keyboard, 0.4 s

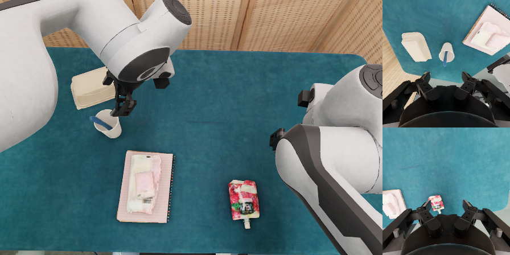R 262 640 189, 0 100 0, 98 0 -19, 85. L -203 644 335, -56 82 -12, 30 7 -95, 85. Camera 865, 1 93 37, 100 -1 0

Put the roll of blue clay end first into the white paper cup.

-
